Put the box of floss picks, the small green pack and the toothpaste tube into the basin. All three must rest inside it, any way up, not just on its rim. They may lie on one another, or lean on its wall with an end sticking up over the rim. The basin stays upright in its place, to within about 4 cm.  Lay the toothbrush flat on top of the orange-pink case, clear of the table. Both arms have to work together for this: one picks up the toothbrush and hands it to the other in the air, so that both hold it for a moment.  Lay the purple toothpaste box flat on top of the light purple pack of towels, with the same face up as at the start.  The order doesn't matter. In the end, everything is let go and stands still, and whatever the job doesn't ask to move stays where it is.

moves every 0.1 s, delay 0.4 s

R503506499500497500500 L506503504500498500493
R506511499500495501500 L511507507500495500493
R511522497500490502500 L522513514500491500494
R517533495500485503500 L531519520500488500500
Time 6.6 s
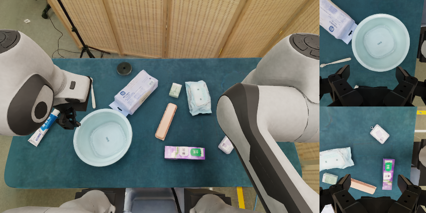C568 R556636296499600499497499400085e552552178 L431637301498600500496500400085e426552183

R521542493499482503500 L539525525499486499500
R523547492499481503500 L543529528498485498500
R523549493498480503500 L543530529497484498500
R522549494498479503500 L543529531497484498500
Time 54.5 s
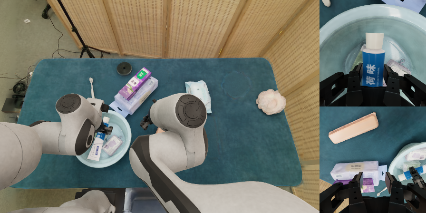C568 R488657305470591530430500429042e554545200 L432696298499600499598501481036e429544229

L501505503
L500502501
hold
L499498500
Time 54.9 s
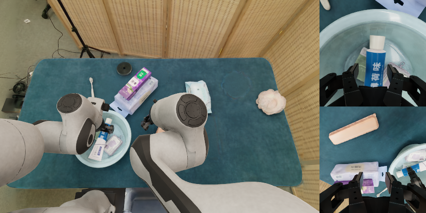C568 R488657305471591529430500428042e553545200 L432698300499600500598501481053e429545232

L499497499
L499497499
L499497499
L499497499
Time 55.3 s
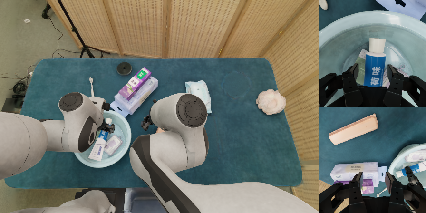C568 R488657305471591529430500428042e553545200 L433699300500600499598500482053e429545235

L499497499
L499497499
L499497499
L499497499
L499497499
L499497499
L499498498
L500499497
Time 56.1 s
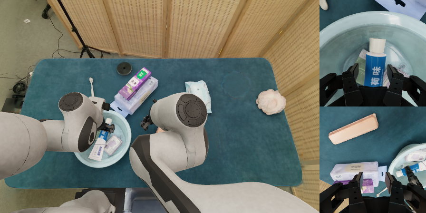C568 R488657305470591529430500428042e554545200 L433699300500600499598500482053e429545235

L500500496
L500500496
L500500497
hold
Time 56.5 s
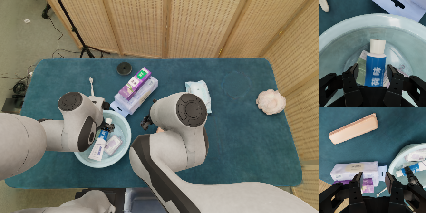C568 R488657305470591529430500428042e553545200 L433698301500600500598500482053e429545234

hold
hold
hold
L500494500
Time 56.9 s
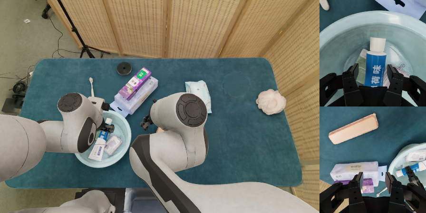C568 R488657305470591529430500428042e553545200 L432698300500600499598500482053e429545233

L500488500
L500476501
L501465501
L498460508501499500500
L496458515501498500500
L491470526501496500500
L486484535500494499500
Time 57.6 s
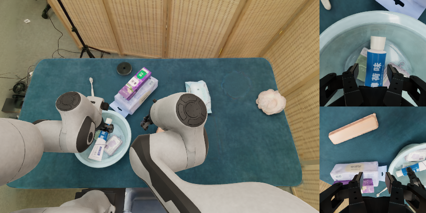C568 R488657305470591529430500428042e553545200 L432694300500600498598500482053e429544227

L481497542499491499500
L478506545498490499500
L478512548497490500500
L479516550496490500500
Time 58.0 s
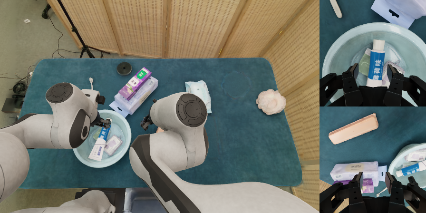C568 R488657305470591529430500428042e553545200 L431683304500600501599501484053e429543218

L479518551495489500500
L479519552495489501500
L477519552496489501500
L476518552496489501500
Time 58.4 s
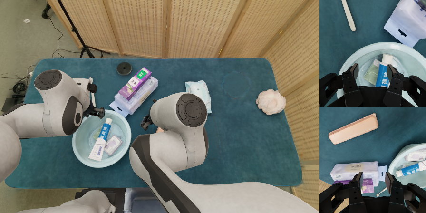C568 R488657305470591529430500428042e553545200 L425681314501600503600500491053e428544222

L475519551496490502500
L474519551496490502500
L475522551496490502500
L474526550497489502500
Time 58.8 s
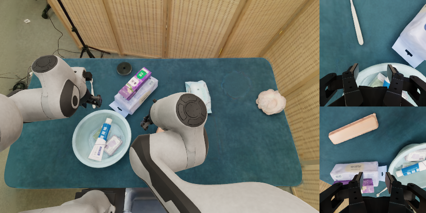C568 R488657305470591529430500428042e553545200 L420681326502600503600498501053e426545234

L475533547497489503500
L477538543496490503500
L482536533496492503500
L485537528497494503500
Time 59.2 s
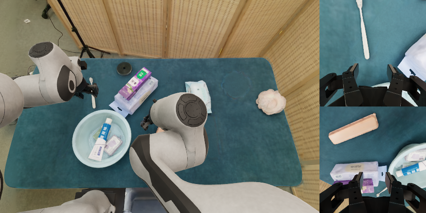C568 R488657305470591529430500428042e553545200 L415682338503600502600497509053e424548245

L487536522497495503500
L488533520498495503500
L488531518498496503500
L489527516499496503500
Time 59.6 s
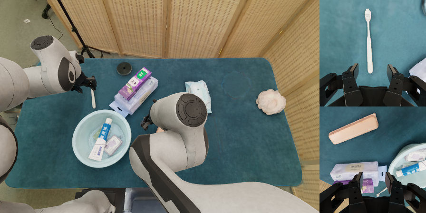C568 R488657305470591529430500428042e553545200 L410689349503600501598497518053e422553256

L490526515500497503500
L491525514500497503500
L491526513500497503500
L491526513500497503500
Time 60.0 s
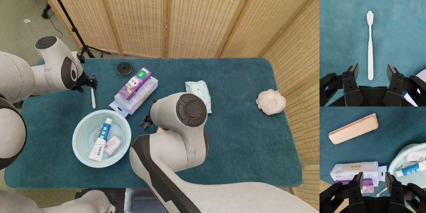C568 R488657305470591529430500428042e553545200 L409693351503600500598497520053e421556261

L491527513500497503500
L492525512500497503500
L492523512500497503500
L493520511500497503500
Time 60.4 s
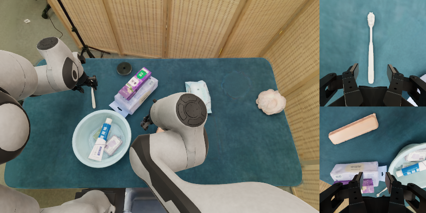C568 R488657305470591529430500428042e553545200 L409695352503600500598497521053e420558264

L493518511500498503500
L493517510500498503500
L493517510500498503500
L494517508499499503500
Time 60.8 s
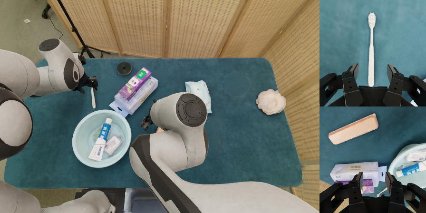C568 R488657305470591529430500428042e553545200 L408698352503600500598498522053e420559265

L496515505
L498511502
L500505501
hold
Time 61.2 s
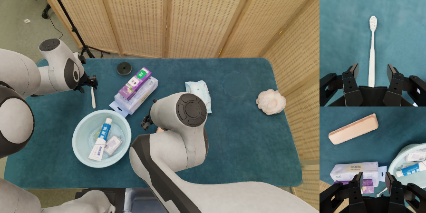C568 R488657305470591529430500428042e553545200 L407699354501600500597499523053e420560267

L501495499
L501494498
L501494497
L500495496
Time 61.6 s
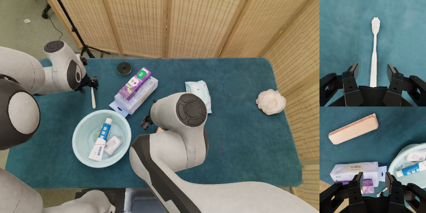C568 R488657305470591529430500428042e553545200 L406703355500600499597500523053e419563270

L500495496
L500495496
L501496496
L501497495
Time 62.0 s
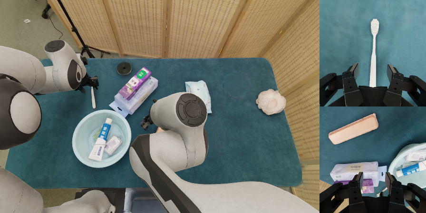C568 R488657305470591529430500428042e553545200 L406703356500600499597500523053e420563271

L501499494
L501500494
L501500496
L501500498
hold
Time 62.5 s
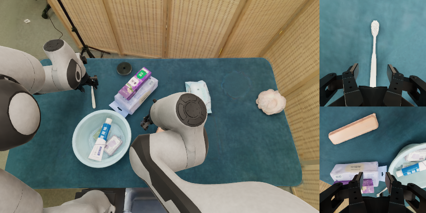C568 R488657305470591529430500428042e553545200 L406702356500600500597500523053e420562270

hold
hold
L501507501
L501515501
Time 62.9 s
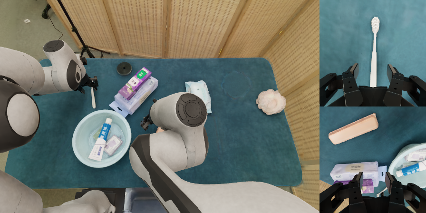C568 R488657305470591529430500428042e553545200 L406702355500600499597500523053e420562269

L501520502500499499500
L501524503
L501525505
L500525507
L500521509
L500518510
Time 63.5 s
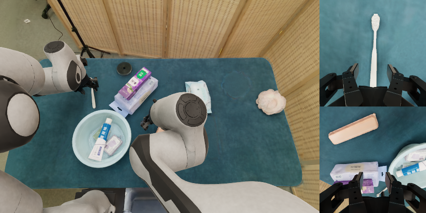C568 R488657305470591529430500428042e553545200 L407703353500600498597501523053e420562270

L500515511
L500513511
L500512511
L500511511
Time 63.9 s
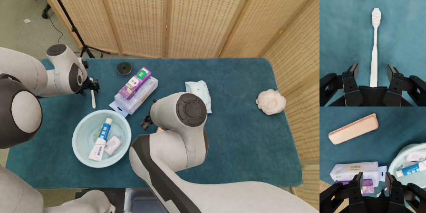C568 R488657305470591529430500428042e553545200 L407706352500600497597501523053e420563271

L500512511503499500490
L500512511503499500490
L500511509502499500492
L501509507
L501505506
L501501505
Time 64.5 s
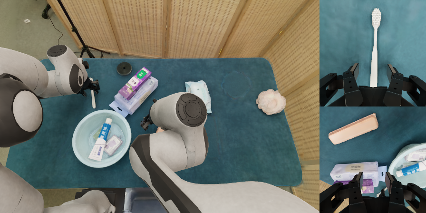C568 R488657305470591529430500428042e553545200 L407708353500600499597501523043e420564272

L501498503
L500498501
hold
L500499498
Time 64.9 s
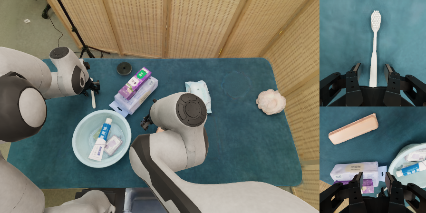C568 R488657305470591529430500428042e553545200 L407710355500600499597501524044e419566274

L500499498500500499494
L500499498500500499494
L500499498500501499486
L500499498499501500492
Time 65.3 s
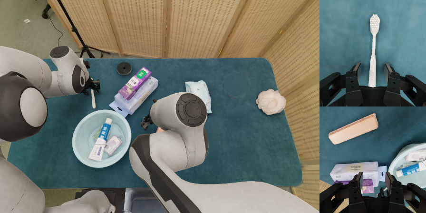C568 R488657305470591529430500428042e553545200 L407710356500600500597500524044e420566274

L500499498499501500485
L501500498499501500492
L502500498499502500470
L502501497499502499478
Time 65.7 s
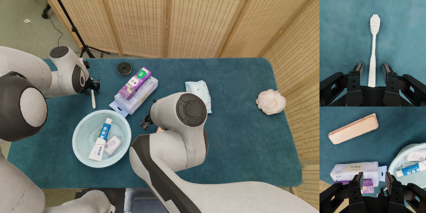C568 R488657305470591529430500428042e553545200 L407710356500600500597500525033e419566274

L502500497499501500478
L503501498499501499489
L503501497499501499490
L502501497499500499490
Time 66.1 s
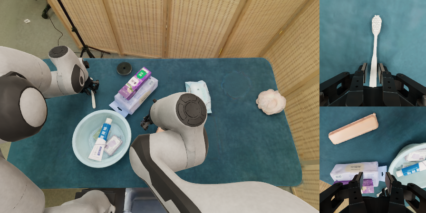C568 R488657305470591529430500428042e553545200 L406710356500600500597500525016e419566274

L502501497
L501501497
L501501497
L501501498
L500501498
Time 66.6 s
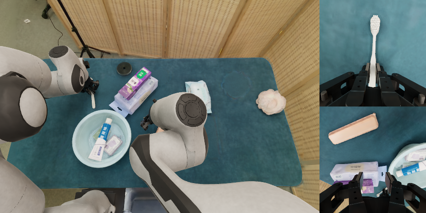C568 R488657305470591529430500428042e553545200 L407710356500600500597500524010e419566274

L500501498
L499497498
L499492498
L499484498
L499475499
L498464501
L496454504503500501490
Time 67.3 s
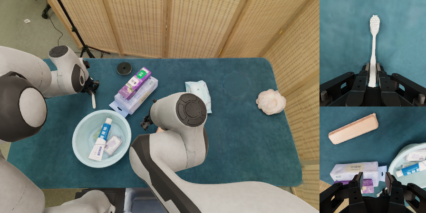C568 R488657305470591529430500428042e553545200 L407710355501600499597499524010e419566274

L495448505504500501490
L495447504504500502490
L495459502503500502490
L495472500503500502490
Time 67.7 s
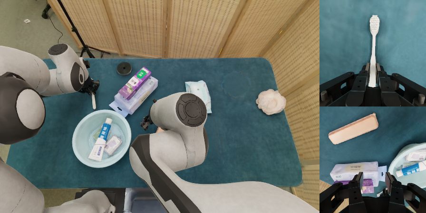C568 R488657305470591529430500428042e553545200 L408706354502600496597499524010e420564272

L495483499503500502490
L495490499503500502490
L494491500503500502490
L494490502503500502490
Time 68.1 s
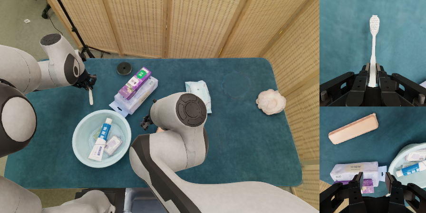C568 R488657305470591529430500428042e553545200 L408695355502600497597499524010e420560267

L494490503503500502490
L495491502503500502490
L497494501
L499498500
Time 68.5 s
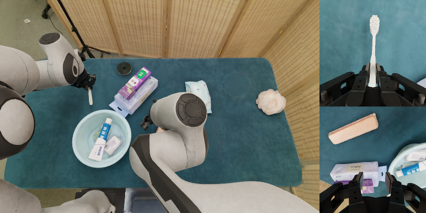C568 R488657305470591529430500428042e553545200 L408695355502600497597499524010e421559265

hold
L500502500
L499503501
L498502501
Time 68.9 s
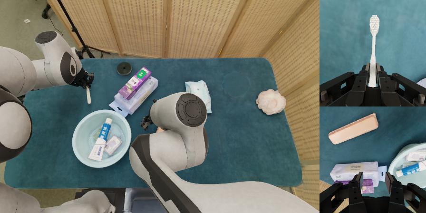C568 R488657305470591529430500428042e553545200 L407692355501600500597499525010e421558264

L498502502
L498502502
L499502502
L500502502
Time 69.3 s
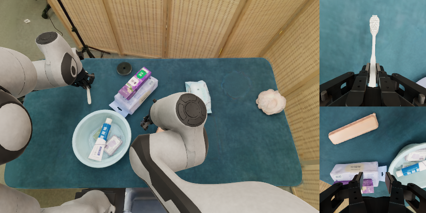C568 R488657305470591529430500428042e553545200 L407692355501600500597499524010e421557263

L500502502
L501494501
L503487501500498500490
L508475498500497500490
L513463495500495500490
L520456489499493500490
L526453483498492500490
L532459477498491500490
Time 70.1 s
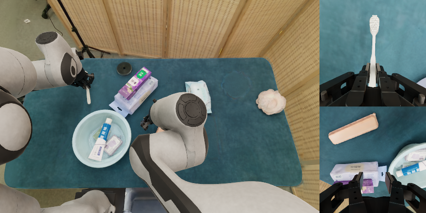C568 R488657305470591529430500428042e553545200 L407691355500600500597500524010e422557262

L536466472498490499490
L539476468498489499490
L541484466498489499490
L543489466498489500490
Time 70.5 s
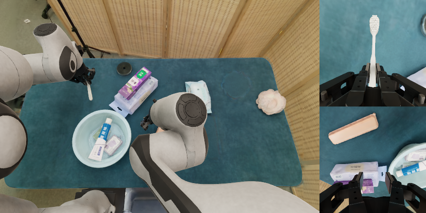C568 R488657305470591529430500428042e553545200 L412682355500600501596500529010e423554257

L543492467498490500490
L543493468499490500490
L542492469499490500490
L541492470500489500490
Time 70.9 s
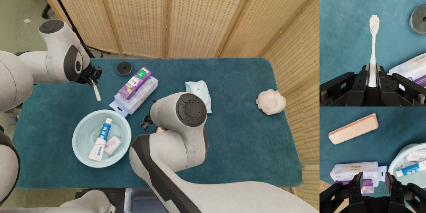C568 R488657305470591529430500428042e553545200 L423675350500600501592499539010e426550249

L540492471500489500490
L540492471500489500490
L539493472500490500490
L540493472501490500490
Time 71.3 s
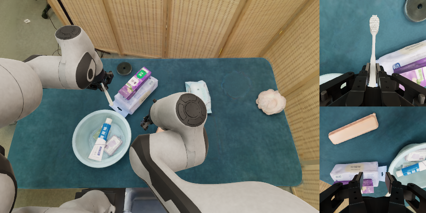C568 R488657305470591529430500428042e553545200 L438675342500600499587500549010e429548244

L540493472501489500490
L539493473501489500490
L535493475501490500490
L527493479501492500490
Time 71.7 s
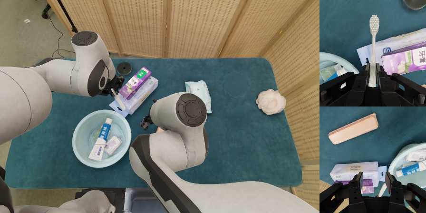C568 R488657305470591529430500428042e553545200 L449674336500600499583500556010e431546240

L522494482501493499490
L518494484501494499490
L515495486500494499490
L514495487500495499490
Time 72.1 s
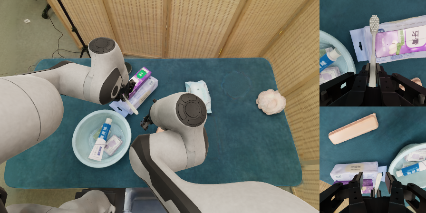C568 R488657305470591529430500428042e553545200 L461674330500600499577501564010e433546236

L511495488500496499490
L510495489500496499490
L510495488500496499490
L510494488500496499490
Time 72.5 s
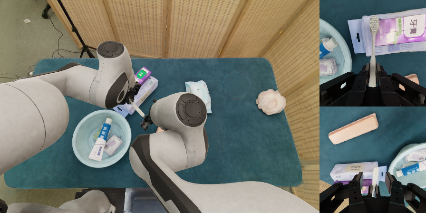C568 R488657305470591529430500428042e553545200 L466673327500600499574501567010e434545235

L511494488500496499490
L509494489500496499490
L507494490500497499490
L504495491
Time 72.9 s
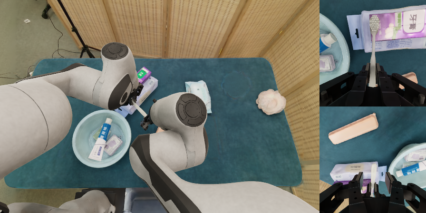C568 R488657305470591529430500428042e553545200 L469674326499600499573501569010e434545234

L502495491
L502495492
L502495492
L502495493
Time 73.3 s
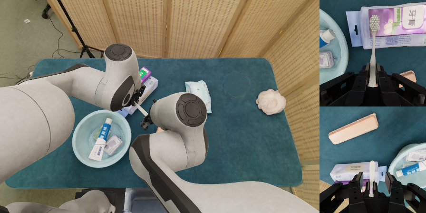C568 R488657305470591529430500428042e553545200 L471673325499600500572501570010e434545234

L502496494
L501497496
L500499498
hold
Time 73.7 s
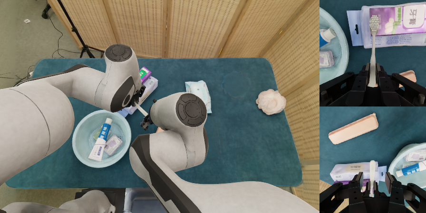C568 R488657305470591529430500428042e553545200 L471673324499600500571501571010e434545233

hold
hold
hold
hold
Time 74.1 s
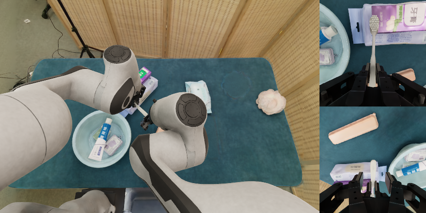C568 R488657305470591529430500428042e553545200 L472672323500600500570500571010e434545231

hold
L500501502
L500501502
L500501502
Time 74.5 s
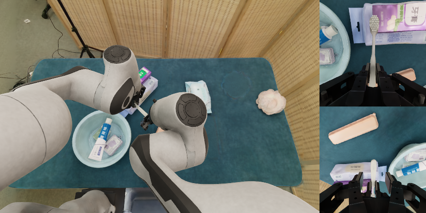C568 R488657305470591529430500428042e553545201 L471672322500600500570500571010e434545231

L501501502
L501501502
L501501502
R499507502 L501501502
R497513503 L501501502
R494522505 L501501502
R492528506
R492527506
R492524506
R492519507
R492513508
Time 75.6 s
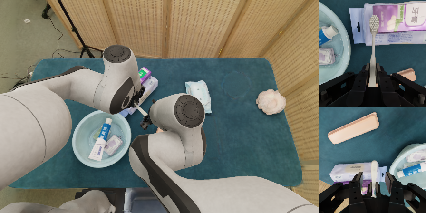C568 R488660306471591529430501428042e552544204 L471672323500600500570500571010e434545231

R493507507
R493505506
R494505506
R494505505
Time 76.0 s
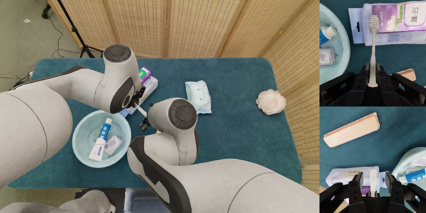C568 R486668307472592529430501428042e548544212 L471672323500600499570500571010e434545231

R494506506
R494507506
R494504505
R495502505
